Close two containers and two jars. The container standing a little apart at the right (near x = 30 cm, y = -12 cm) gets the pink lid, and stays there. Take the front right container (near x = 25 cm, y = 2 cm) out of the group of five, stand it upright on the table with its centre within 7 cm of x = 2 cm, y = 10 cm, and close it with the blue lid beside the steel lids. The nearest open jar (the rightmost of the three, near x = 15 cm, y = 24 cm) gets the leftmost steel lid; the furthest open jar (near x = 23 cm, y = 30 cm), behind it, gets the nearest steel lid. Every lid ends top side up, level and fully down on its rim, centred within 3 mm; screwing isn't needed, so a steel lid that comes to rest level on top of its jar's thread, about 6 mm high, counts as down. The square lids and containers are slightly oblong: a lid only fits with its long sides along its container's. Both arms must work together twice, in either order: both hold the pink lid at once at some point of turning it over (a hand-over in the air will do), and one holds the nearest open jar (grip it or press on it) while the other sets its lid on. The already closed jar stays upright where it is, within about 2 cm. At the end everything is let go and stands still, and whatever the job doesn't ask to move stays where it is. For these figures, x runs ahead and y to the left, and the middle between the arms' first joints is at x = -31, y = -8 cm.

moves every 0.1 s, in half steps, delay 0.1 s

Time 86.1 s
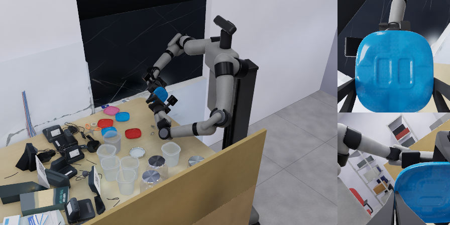C534 R497747664551474418439557444001e523722769 L486756658489492599560579513090e562737584

L495502496
L497500497498498499488
L497502497498498499488
L497502497498498499490
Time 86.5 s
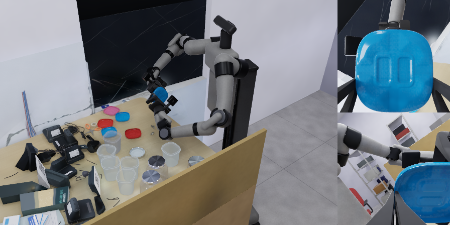C534 R497747664551474418439557444001e523722769 L486756658488493599560579513088e562736584

L497502497500498500490
L497500497500498500490
L497500497
L497500497
L496500499
L496500499
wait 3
R500498500500498500524
R502498501500498500524
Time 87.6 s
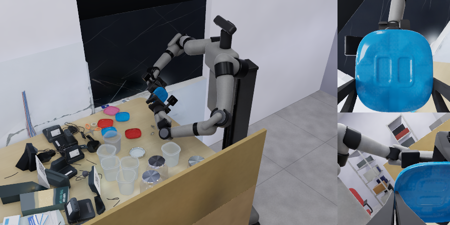C534 R497747664551474418439557445007e523722769 L485756657487493599560579513088e562736583

R502500501500500500517
L509502505
L507502505
L506502502
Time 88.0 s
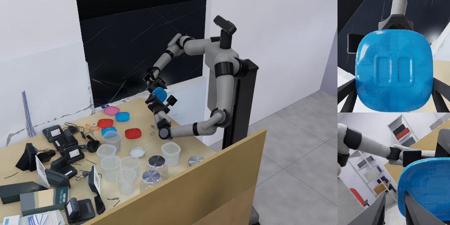C534 R497747664551474418439557444023e523722769 L484756657486493599560579514088e562736583

L505500504
L505500504
hold
R489506517
R477510534
R456528556509502503500 L511508487495494492490
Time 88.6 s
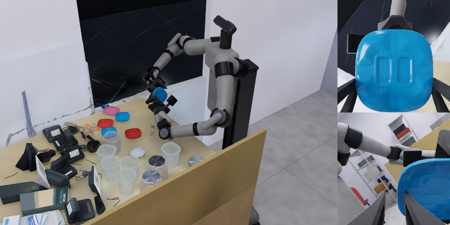C534 R494749668551475418440557445023e523720770 L485756657487494599560579513088e565734581

R438540569518506509500 L522516474491488484490
R420556573535510521500 L537532446484476468490
R412570570548514531500 L549544426477466458490
R407568568553516535500 L562552412474462450490
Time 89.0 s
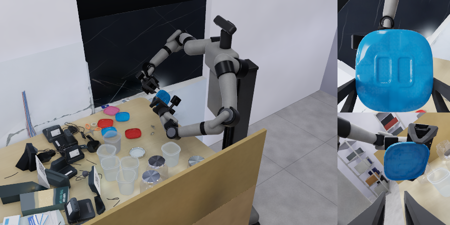C534 R482760681548499412429559461023e522715770 L493762650474506596573567515088e574725576

R405570567556516533500 L561550405472460449490
R404570569554516533500 L561548405469458450490
R403566566553516535500 L563548406469458450490
R404566563551516534500 L563546404469458450490
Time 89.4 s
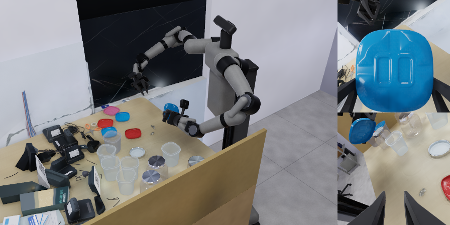C534 R463775696533544417414550492023e520712770 L507773633458537583587541526088e590704571

R404566563550516533500 L563546404471458451490
R402564564550518533500 L564544407471460451490
R402562562550518533500 L566546409472460449490
R403562560550516533500 L566542414473462452490
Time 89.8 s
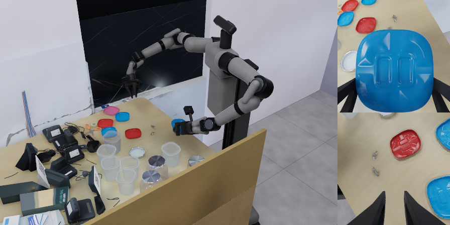C534 R443789711510578438405525517023e518717767 L520784615456567560587515547088e600688574

R406568559550516531500 L565540417474464454490
R412568553546516530500 L534540438480472463490
R414562549545514529500e471538453 L505540457484480473490
R437560532530510522500 L480528486493492489490
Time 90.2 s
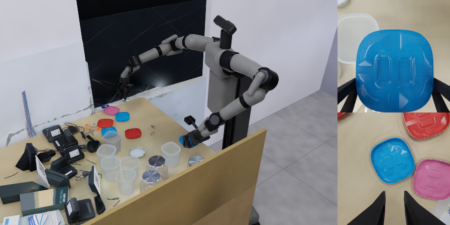C534 R425804725486595471405495530023e514725761 L529792603467585540578500562088e602683576

R458558514518508515500 L471516498
R480546501508504507500 L482510496
R495536490 L494504493
R495516490 L500502494
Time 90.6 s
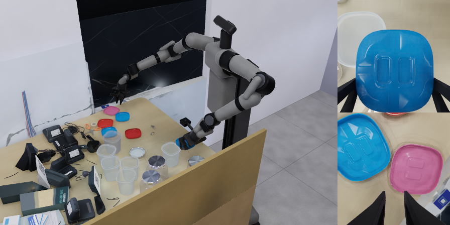C534 R421813728479596480407487533023e511730755 L525793603467585540578501562088e600686574

R498506495 L498502493
R498500495 L498502493
R498500495 L498502493
R497500497 L498502495
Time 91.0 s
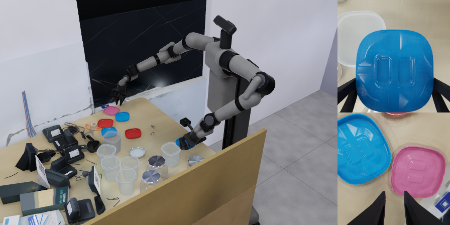C534 R421814728479596480407487533023e511731754 L525794603467586540578501563088e600686574

R497500497
R498500495
hold
hold
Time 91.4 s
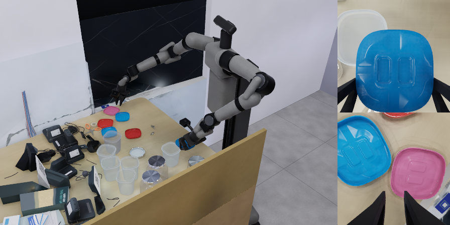C534 R420814727479596480407486533023e511732753 L525794602467586539578501563088e599687574

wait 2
R501520503 L484500498505498504490
R501540503 L467500498508498507490
R504552500 L448498502515498512490
R505552498 L440496508518500515490
R505540498 L442502506517500513490
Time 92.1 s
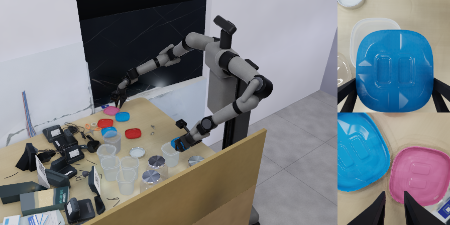C534 R420822727478596480406486532023e510735750 L516794600460580544576502565088e597691572

R505530498 L450506509517500511490
R501512498 L469512510512500509490
L488518508505502504490
R497498501500500500484 L499516508
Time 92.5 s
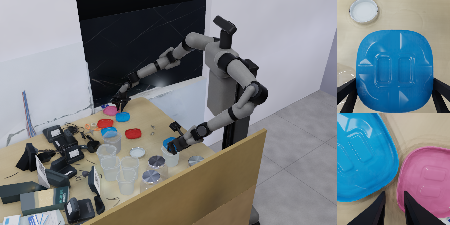C534 R421826727479596480406486532023e510737748 L509796601456575549575500566088e593697571

R497498501500500500484 L496512505
R499500502498502499493 L496508505
L499506504
R502500501500500500496 L499508504
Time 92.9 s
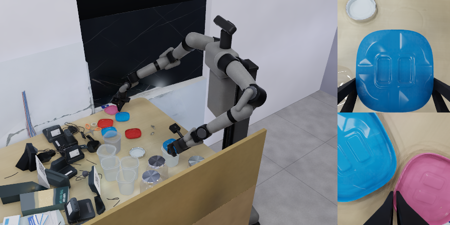C534 R420825727479596480407486533004e510737748 L509799601456575550575500566088e592699571

L497514501
L495510507
L493504514
R504488501 L488498515
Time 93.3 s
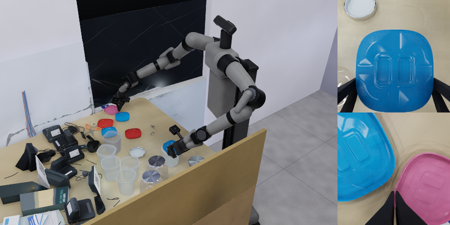C534 R420825727479596480407486533002e510737749 L508801602456574550575500566088e591701571

R502474501 L491498514
R496456505 L492498510
R496450505 L492496510
R499460504 L493500508495502496490
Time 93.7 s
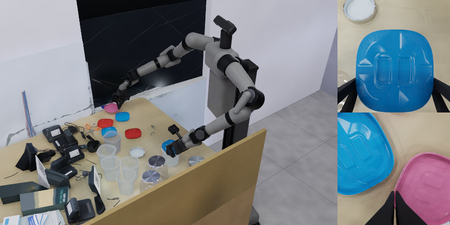C534 R420819727478595480407486533002e511735751 L507802603456575550575500566088e590702570

R499472502 L495502507490502492490
R499484502 L497504509485502488490
R498490499 L497506508481502487490
R498492499 L502510507483502487490
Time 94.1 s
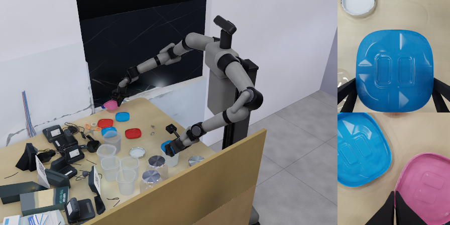C534 R421816728478596480407486533002e511732753 L505802604462582543575500567088e588702570

R498494499 L503508503485502488490
R498492499 L509510499490502492490
R498492499 L510510497495502496490
R498494499 L512512496
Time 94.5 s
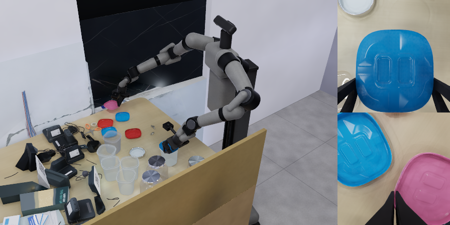C534 R420816728478596480407486533002e511732753 L504801605465585539575501566088e586702571

L513512494
L513512494
L513512494
L513510494
L512512496
L512510496
L512510496
L512510496
L512510496
L512510496
L512504496505500504490
L512498496513500511490
